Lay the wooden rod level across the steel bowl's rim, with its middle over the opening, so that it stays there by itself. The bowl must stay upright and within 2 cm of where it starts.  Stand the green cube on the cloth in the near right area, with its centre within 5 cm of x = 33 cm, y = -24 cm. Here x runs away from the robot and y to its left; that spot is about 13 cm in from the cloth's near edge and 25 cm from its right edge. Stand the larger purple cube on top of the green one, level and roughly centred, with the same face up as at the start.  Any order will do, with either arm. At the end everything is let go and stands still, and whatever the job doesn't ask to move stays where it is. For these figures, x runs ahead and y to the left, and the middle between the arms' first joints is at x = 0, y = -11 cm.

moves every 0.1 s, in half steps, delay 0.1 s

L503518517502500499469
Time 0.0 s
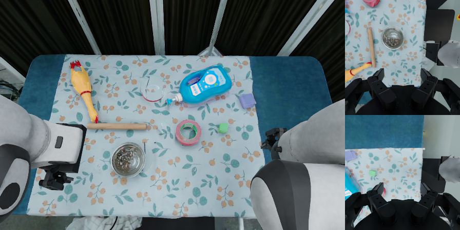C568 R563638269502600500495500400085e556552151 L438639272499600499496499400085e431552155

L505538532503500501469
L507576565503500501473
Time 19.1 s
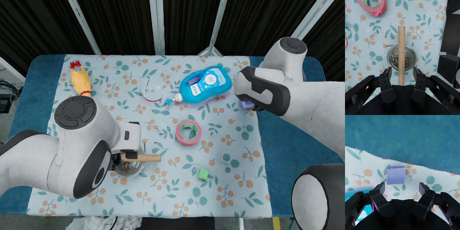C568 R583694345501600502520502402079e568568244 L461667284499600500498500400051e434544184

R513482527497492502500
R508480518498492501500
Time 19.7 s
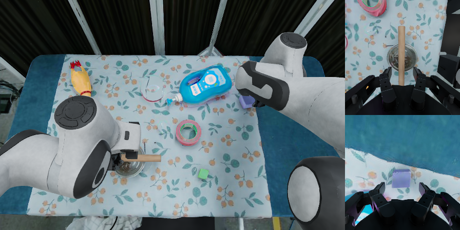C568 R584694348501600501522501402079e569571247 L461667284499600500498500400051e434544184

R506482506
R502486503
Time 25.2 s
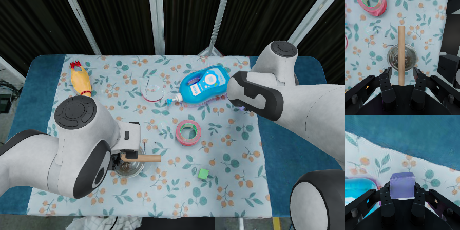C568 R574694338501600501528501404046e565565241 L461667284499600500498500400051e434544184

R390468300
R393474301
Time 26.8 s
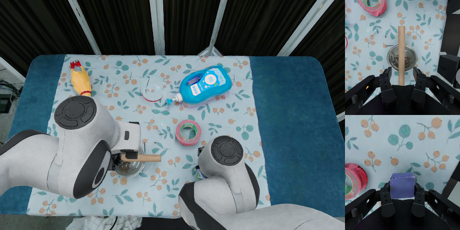C568 R532696273500600501529501404046e552545203 L461667284499600500498500400051e434544184

R502516483500506500490
R502514483
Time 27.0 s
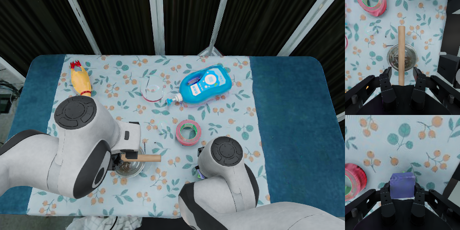C568 R532697273500600501528501404046e552546204 L461667284499600500498500400051e434544184

R504512484
R504512484
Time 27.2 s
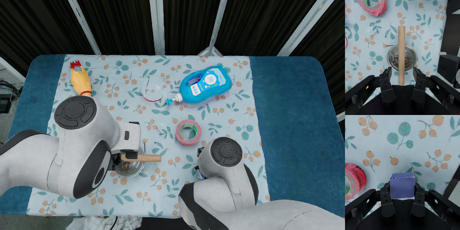C568 R531697273500600501528501404046e552546205 L461667284499600500498500400051e434544184

R504514484
R504510484
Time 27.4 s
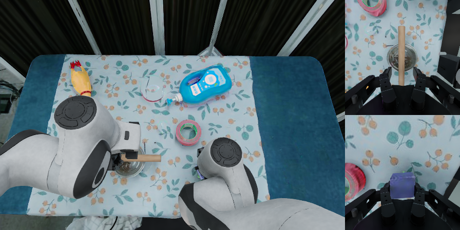C568 R531698273500600501528501404046e552546206 L461667284499600500498500400051e434544184

R505508485499506498490
R507504484499506498490
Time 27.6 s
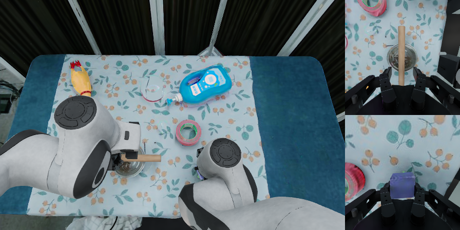C568 R531699273500600501528501404046e552546207 L461667284499600500498500400051e434544184

R507502484499506498490
R507502484
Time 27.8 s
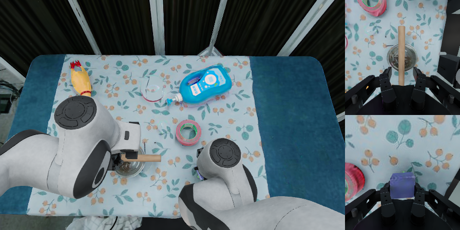C568 R531699273500600501528501404046e552546207 L461667284499600500498500400051e434544184

R508502486
R506502487
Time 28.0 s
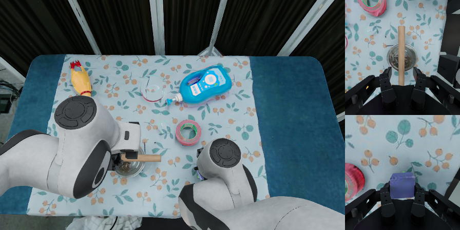C568 R531699273500600501527501404046e552546207 L461667284499600500498500400051e434544184

R506502487
R505502488
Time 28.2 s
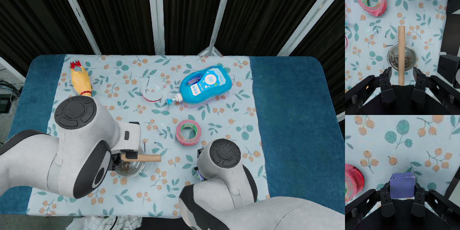C568 R531699273500600501526501403046e552546207 L461667284499600500498500400051e434544184

R505502488
R505502488
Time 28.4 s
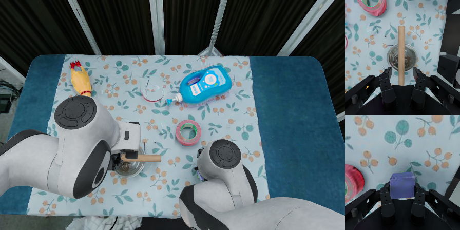C568 R531699273500600501525501403046e552546207 L461667284499600500498500400051e434544184

R506502490
R504502491
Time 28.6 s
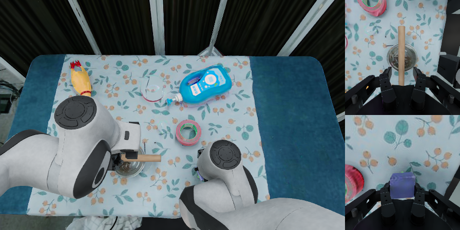C568 R531699272500600501525501403046e552546206 L461667284499600500498500400051e434544184

R503502494
R503502494
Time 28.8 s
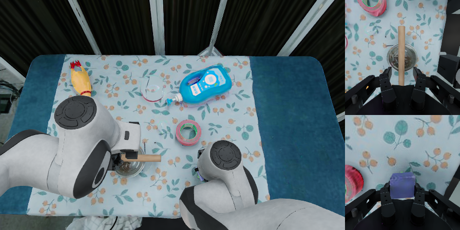C568 R532699272500600501525501403046e552546206 L461667284499600500498500400051e434544184

R503502494
R503500494500500500530
R501500495500500500530
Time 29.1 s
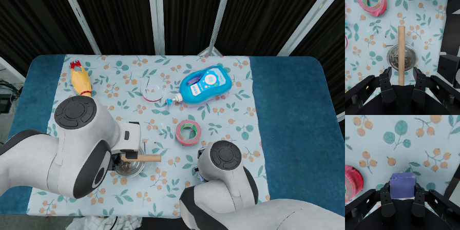C568 R532699272500600501525501403046e552546206 L461667284499600500498500400051e434544184

R501498495500500500530
R500494500500500500523
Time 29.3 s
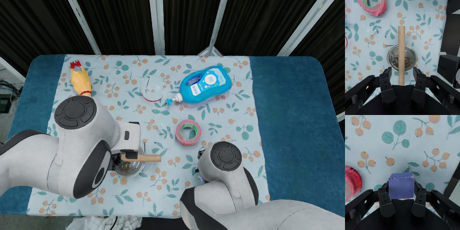C568 R532700271501600501525500403057e552546206 L461667284499600500498500400051e434544184

R496468509503500501514
R495444515503500501506
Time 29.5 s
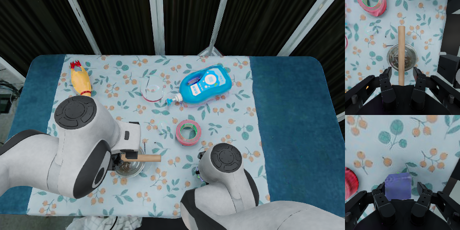C568 R532700270501600500525500403073e552546206 L461667284499600500498500400051e434544184

R504414516
R512390514
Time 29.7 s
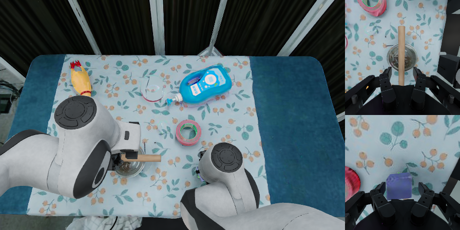C568 R533698270501600500525500403076e552546203 L461667284499600500498500400051e434544184

R533370521
R552358526
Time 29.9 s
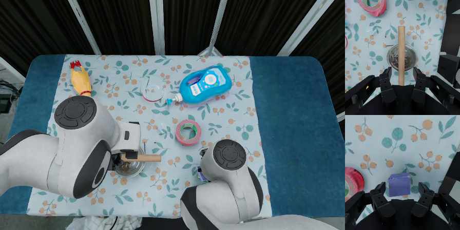C568 R534692271502600500524500403076e553544196 L461667284499600500498500400051e434544184

R559372526501496506509
R555388524501496506509
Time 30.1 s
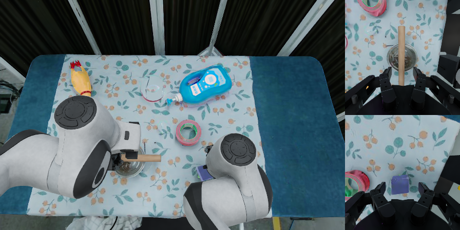C568 R539684272503600501524500403077e554544187 L461667284499600500498500400051e434544184

R537416516500496507506
R521438513500496507500
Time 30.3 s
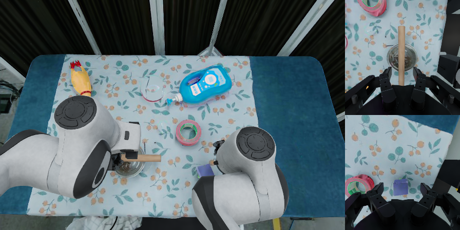C568 R544677274503600502523501403085e554544180 L461667284499600500498500400051e434544184

R509454511497494506500
R502464511497494506500
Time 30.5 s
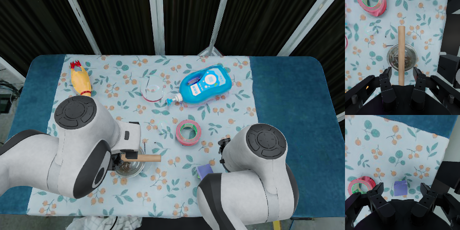C568 R546673274503600502523501403085e555544176 L461667284499600500498500400051e434544184

R497470511497494506500
R495474512499494505500
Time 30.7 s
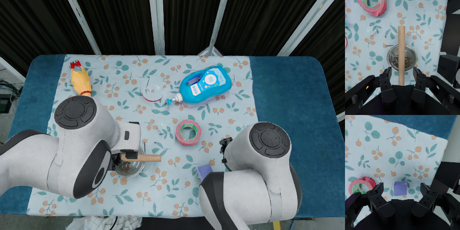C568 R547672274503600502523501403085e555544175 L461667284499600500498500400051e434544184

R494476510499494505500
R493478508499496505500
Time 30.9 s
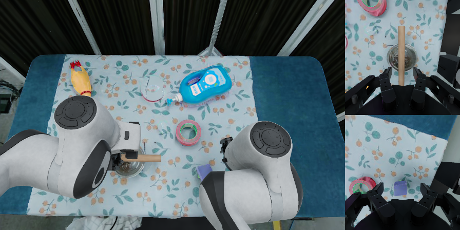C568 R547672274503600502523501403085e555544175 L461667284499600500498500400051e434544184

R493478508499496505500
R493478508499496505500
R493480508499496505500
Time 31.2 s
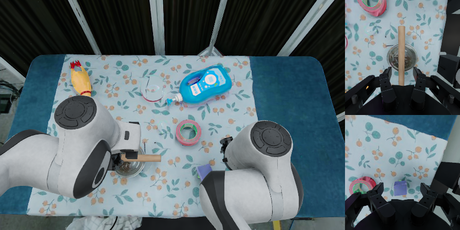C568 R547671274503600501524501403085e555545175 L461667284499600500498500400051e434544184

R492486507499496505500
R490494503
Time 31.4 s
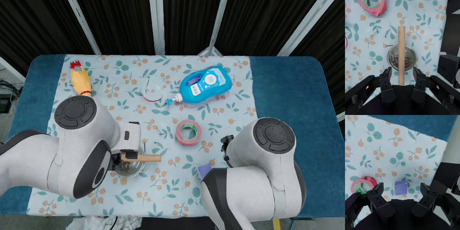C568 R548670275502600501525501403085e555545174 L461667284499600500498500400051e434544184

R490500499
R492504498
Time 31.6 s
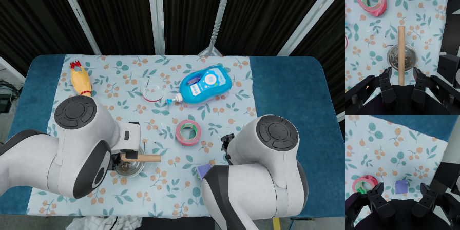C568 R547669275501600501526501403085e555545174 L461667284499600500498500400051e434544184

R494504497
R497504499
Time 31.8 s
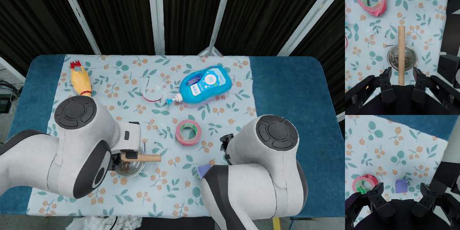C568 R547669275501600501526501403085e555545174 L461667284499600500498500400051e434544184

hold
hold
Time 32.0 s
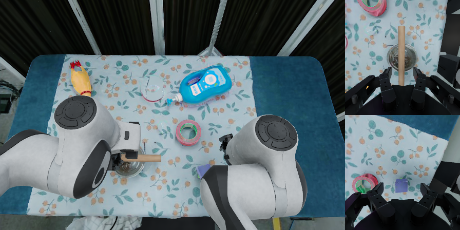C568 R546669275500600501526501403085e556545174 L461667284499600500498500400051e434544184

hold
hold
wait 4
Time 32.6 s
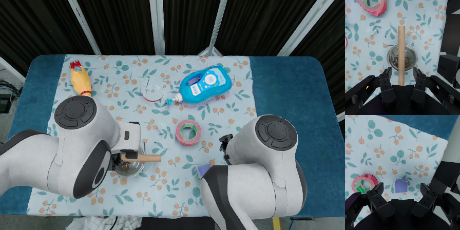C568 R546669275500600500526500403085e556545175 L461667284499600500498500400051e434544184

hold
hold
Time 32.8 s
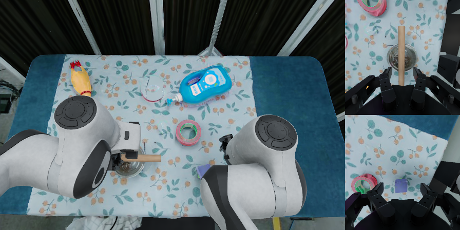C568 R546669275500600500526500403085e556545175 L461667284499600500498500400051e434544184

hold
hold
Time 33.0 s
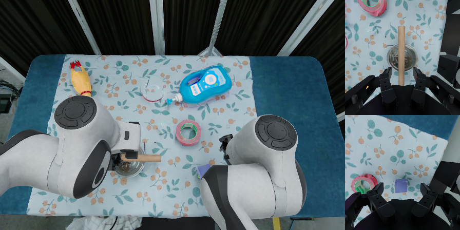C568 R546669275500600500526500403085e556545175 L461667284499600500498500400051e434544184

hold
hold
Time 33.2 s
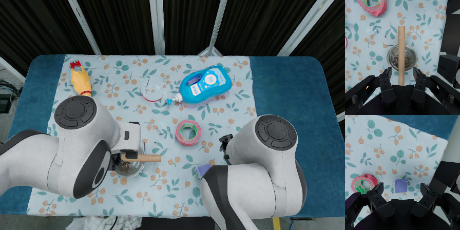C568 R546669275500600500526500403085e556545175 L461667284499600500498500400051e434544184

hold
hold
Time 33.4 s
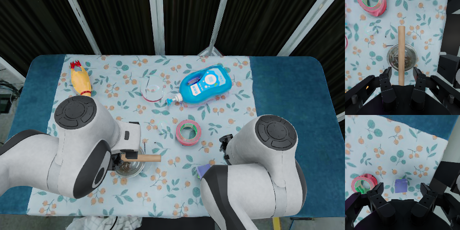C568 R546669275500600500526500403085e556545175 L461667284499600500498500400051e434544184

hold
hold
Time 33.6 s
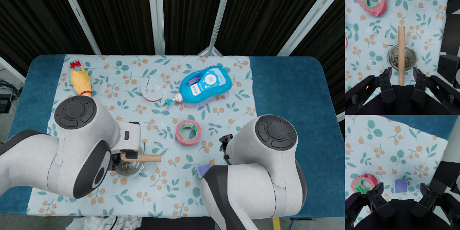C568 R546669275500600500526500403085e556545175 L461667284499600500498500400051e434544184

hold
hold
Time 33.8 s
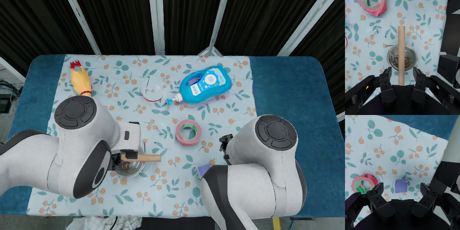C568 R546669275500600500526500403085e556545175 L461667284499600500498500400051e434544184

done
